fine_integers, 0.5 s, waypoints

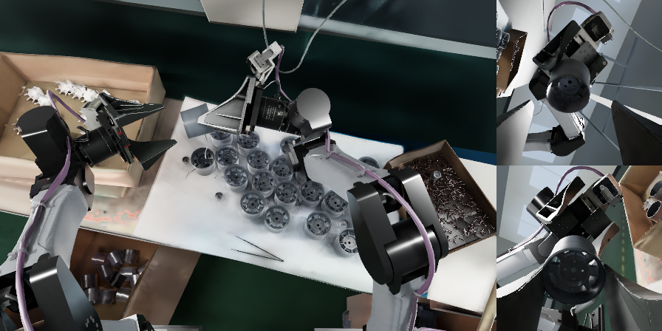R 393 108 251, 14 98 16, 43 9 -90, 55. L 378 188 250, 61 -78 -12, 37 15 92, 78. Camera 49 25 814, 41 1 -91, 2 -100 0
39306,10833,25113,-14088,-1995,-4643,5489,37822,18850,25006,14661,8494,2050,7786

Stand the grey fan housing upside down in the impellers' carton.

39651,10697,26097,-13905,-1931,-4259,3626,37385,18551,25358,14374,8766,1410,7756
